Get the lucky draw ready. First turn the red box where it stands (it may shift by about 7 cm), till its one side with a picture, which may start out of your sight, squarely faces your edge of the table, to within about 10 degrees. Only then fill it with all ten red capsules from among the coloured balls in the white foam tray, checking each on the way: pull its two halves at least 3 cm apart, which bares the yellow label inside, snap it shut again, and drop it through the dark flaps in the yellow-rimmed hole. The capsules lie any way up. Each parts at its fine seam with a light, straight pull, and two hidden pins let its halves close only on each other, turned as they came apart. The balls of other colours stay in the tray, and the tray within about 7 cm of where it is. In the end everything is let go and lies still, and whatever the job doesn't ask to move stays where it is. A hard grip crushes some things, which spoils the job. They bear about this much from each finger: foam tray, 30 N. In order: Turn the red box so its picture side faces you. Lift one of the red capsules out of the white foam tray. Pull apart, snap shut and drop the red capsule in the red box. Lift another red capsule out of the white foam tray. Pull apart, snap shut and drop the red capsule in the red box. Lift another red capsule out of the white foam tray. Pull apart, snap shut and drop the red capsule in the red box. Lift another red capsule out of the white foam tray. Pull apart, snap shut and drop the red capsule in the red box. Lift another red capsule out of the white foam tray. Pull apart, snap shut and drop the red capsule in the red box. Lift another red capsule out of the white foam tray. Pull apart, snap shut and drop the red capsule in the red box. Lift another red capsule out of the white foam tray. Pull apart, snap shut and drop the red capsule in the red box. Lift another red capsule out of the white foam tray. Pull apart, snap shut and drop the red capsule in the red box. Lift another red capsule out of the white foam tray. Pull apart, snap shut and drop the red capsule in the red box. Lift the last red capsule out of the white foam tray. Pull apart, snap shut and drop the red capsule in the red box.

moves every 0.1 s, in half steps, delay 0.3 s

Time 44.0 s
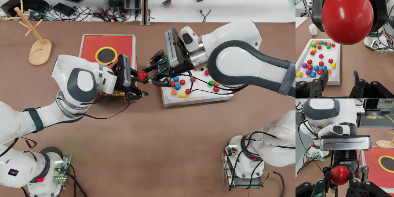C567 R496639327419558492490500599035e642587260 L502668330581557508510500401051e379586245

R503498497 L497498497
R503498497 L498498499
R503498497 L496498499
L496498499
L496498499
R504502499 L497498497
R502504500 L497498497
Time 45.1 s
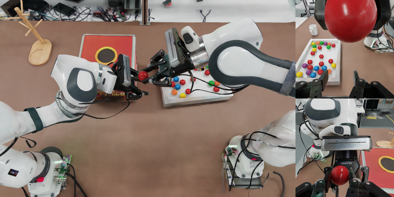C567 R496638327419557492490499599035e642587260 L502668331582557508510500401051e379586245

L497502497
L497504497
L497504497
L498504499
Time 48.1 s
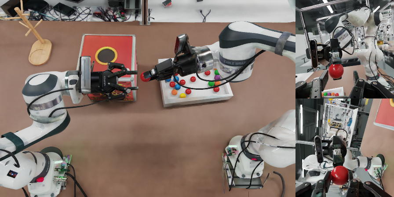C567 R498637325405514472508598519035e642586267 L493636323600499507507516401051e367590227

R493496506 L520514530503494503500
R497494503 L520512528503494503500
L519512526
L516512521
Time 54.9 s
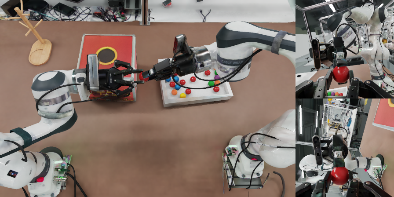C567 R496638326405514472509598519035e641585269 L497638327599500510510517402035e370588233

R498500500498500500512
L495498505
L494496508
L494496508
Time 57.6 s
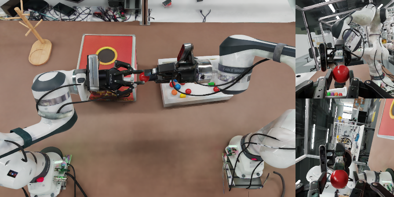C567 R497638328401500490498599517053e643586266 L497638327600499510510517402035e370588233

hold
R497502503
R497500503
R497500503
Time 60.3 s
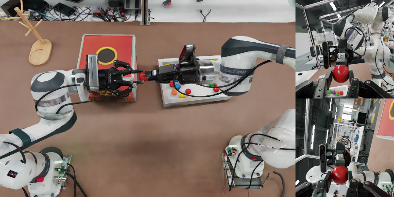C567 R498638328400501491499598518033e645587264 L497638327599502512512517402035e369589231

R542496502501510496490 L476502504501492504490
R542494495499508496490 L481504505500494502490
R542496494500506498490 L483508506
R542498494 L484508508
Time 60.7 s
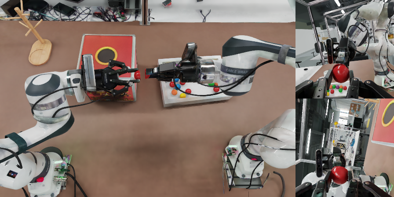C567 R499640332400505497504598519033e646587264 L492639329598505518517518403035e367590227

R544498495 L484508510499496502490
R540498496 L486504510
R538496495 L490502509
R533494492 L493502506
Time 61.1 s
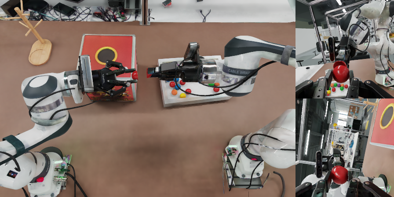C567 R501640333400506499505598519033e647587263 L490639329598506520518518403035e366591225

R532494490 L495502505
R532494488 L495502505
R530494488 L495502505
R528492489 L495502505
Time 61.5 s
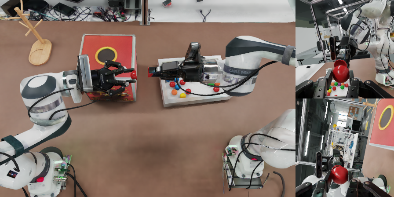C567 R502640333400506500506598519033e647587262 L489639329598506520519517403035e366591225

R522488488 L497502505
R514488488 L497500505
R503490489
R497496495
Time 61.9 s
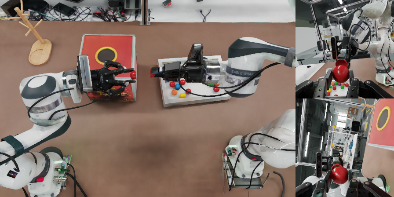C567 R505641333400506501506598518033e649588261 L489640329598507521519517403035e366591224

R494500500 L503500497
R493504504 L503500497
R493504504 L503500497
R493504504 L503500497
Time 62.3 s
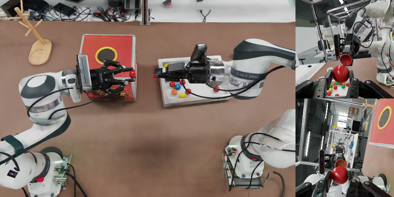C567 R507639332400505501506598519033e651590257 L488640330597507521520517404035e366591224

R493504504
R493502504
R493502504
R493502504
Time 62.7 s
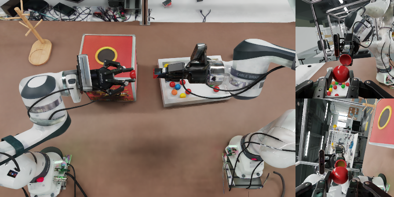C567 R507639331400506501506598519033e651590257 L489640330597507521520518404035e366591224

R493502504
R493502504
R495498505
R495496505
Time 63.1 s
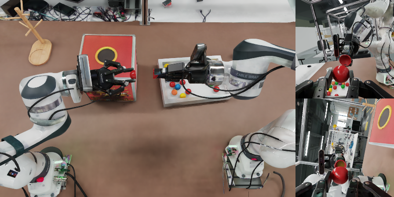C567 R506640331400506501506598518033e651589258 L489640330598507521519518403035e367591224

R497496503
hold
hold
hold
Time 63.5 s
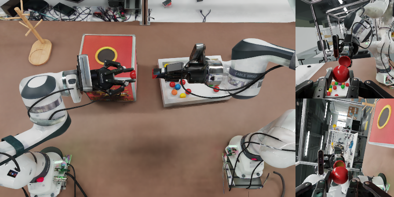C567 R506640332400506500506598518033e650589258 L489640330598507521519518403035e367591224

R491496490501494504490 L515496492500508494490
R478492479500486508490 L529490484501514489490
R468490473499482511490 L537492484501518489490
R464494478501482510490 L543500491501516489490
R468498489501490506490 L538510503500512494490
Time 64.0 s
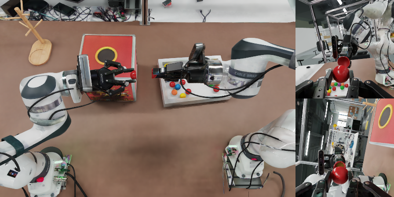C567 R505639331400505499505598518033e650589259 L490639329598505519518517403034e367591224

R475502498503494503490 L534514514501506498490
R484500502 L530512519
R491498498 L526510520
R495498497 L521508519
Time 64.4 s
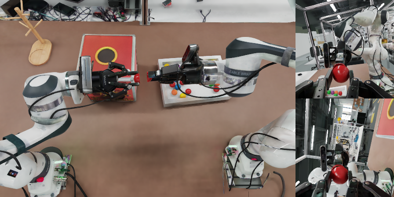C567 R500638327400501491499599517033e647587262 L493637324599500511511516402034e367591226

R499498496 L519508518
R499498496 L517510518
R499498496 L517510518
R499498496 L515510517
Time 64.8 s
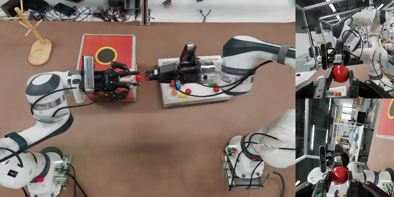C567 R499638328400501491499599516033e645587263 L494637325599500510510516402034e368590228

L512508515
L507506511
L503502505
R499500496
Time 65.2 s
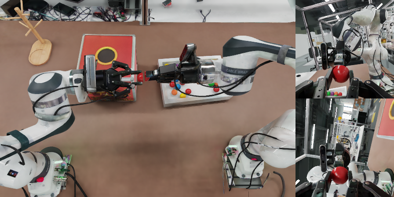C567 R499638328400500490499598518033e645587263 L496637326600500510510518402034e369589230

R499502494 L499496496
R499502494 L499496494
R499504496 L499496494
R499504496 L499496494
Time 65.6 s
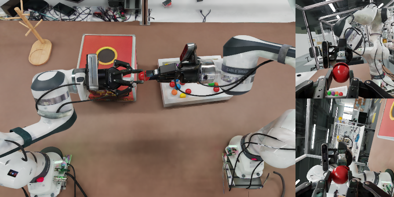C567 R499637328400500490498598518033e645587264 L497638328599500510510517402034e370588232

R499504496 L499496494
R499504496 L499496494
R499504496 L500496494
R499504496 L500496494
R499504496 L499496494
R501502496 L498494492
R499502496 L499494494
R501502496 L499494494
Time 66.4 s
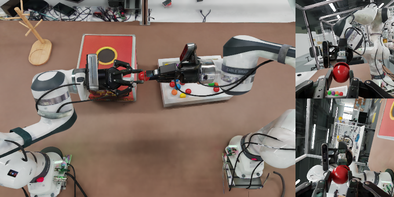C567 R499638328400500490498598518033e645587264 L497639328599500511511517402034e370588232

L499496494
L499498496
hold
hold
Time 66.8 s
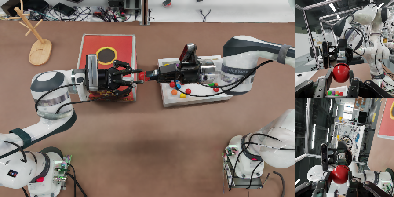C567 R499638327400500490498598518033e645587264 L497638327599500511511518402034e370588232

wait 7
R500498502 L500500502
R499498502
R492498500 L508498500
R486496495 L516498496500502498490
R482494492500498502490 L519496495
R479494491 L523496494501504498490
R479494491 L523494494
R480494493 L522494497
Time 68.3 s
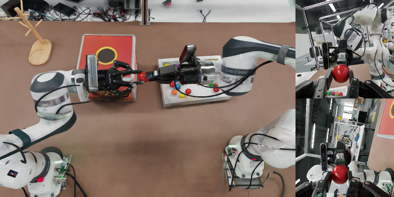C567 R499638327401500490498598518033e646587264 L497638327599500511511517402034e370589231

R480494495 L520494499
R483494498 L519494501
R483494498 L519494501
R483494498 L519494501
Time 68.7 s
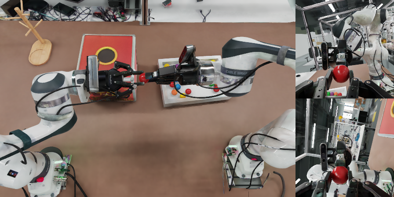C567 R498638326401500490498598518033e645587264 L497638326600500510510517402034e370589231

R483494498 L519494501
R483494498 L519494501
R483494498 L519494501
R483494498 L519494501
R483494498 L519494501
R483494498 L519494501
R483494498 L519494501
R483494498499498502517 L519494501
R483494498499498502517 L519494501
R483494498499498502518 L519494501
R484494500499498502512 L517496504
R487494507 L510506508
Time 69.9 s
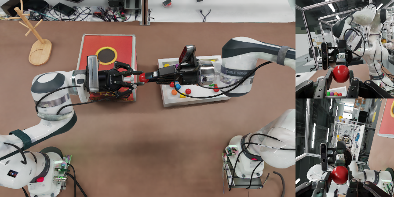C567 R498638326401500489498598518036e645587264 L497638326600500510510517402034e370589231

R495496514 L505510511
R499498511 L503512512
R502498510 L500508508
R506496507 L498504507
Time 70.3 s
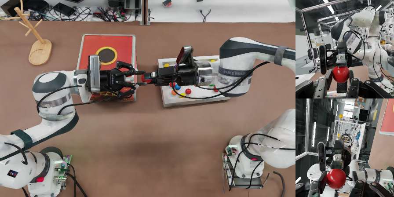C567 R496638325401499488497598518051e644587265 L500636325600498509509517402034e370588232

R507494504 L495500505
R507496502 L495498503
R518498499 L486498502
R531498500 L478498502
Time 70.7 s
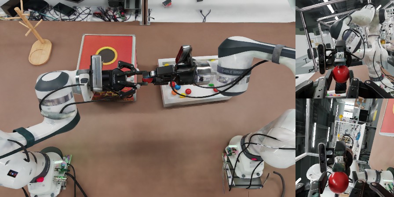C567 R495638326401499488497598517050e643586266 L500638326600499508508517402034e371588234

R560510508505498495500 L459500508500498506490
R588522515508494490500 L443504510497498511490
R605552533517486477500 L423516530495498528490
R614572549523478467500 L410522545490498544490
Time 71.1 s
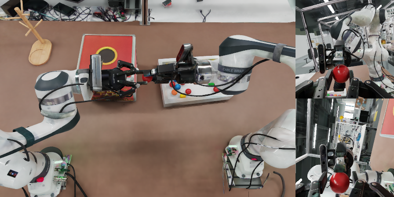C567 R496637328401498489497598517050e643586266 L500637327600499509509517402034e371588234

R610596569528472458500 L403522566488494557490
R599612582531470451500 L405518582485492564490
R583626592534468446500 L410518591486490566490
R569632602533466442500 L412520599484488566490
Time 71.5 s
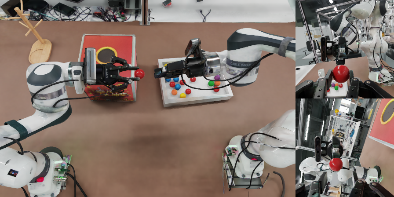C567 R509645335402511482505595529050e645586267 L491641333599513508506516401034e370588233

R563636608535464442500 L415530604484488566490
R562636612537464441500 L419542611483490564490
R564636614537462443500 L422554617483492562490
R568634615540462445500 L423564619482494560490
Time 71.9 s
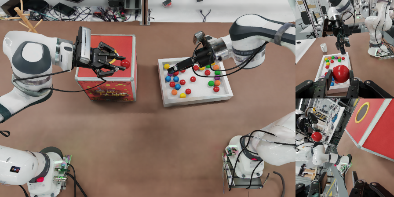C567 R524662347412540473523584550050e639585273 L477644346589545510505512401034e373588234

R571632618540462445500 L421568621482494558490
R572630620541464444500 L421566621481494556490
R572626620542464446500 L425564612482494552490
R570624620544464445500 L432562604484494550490
